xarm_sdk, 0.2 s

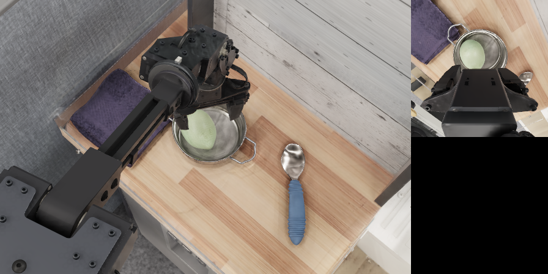R 315 84 88, 0 -3 -100, 81 -59 2, 56. Camera 88 -114 763, 28 25 -93, 67 -75 0
arm.set_servo_cartesian([315.3, 84.2, 88.2, 179.0, 1.1, 54.0])
arm.set_gripper_position(850)

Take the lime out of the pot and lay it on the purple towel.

arm.set_servo_cartesian([318.7, 91.9, 81.3, 179.5, 1.0, 60.7])
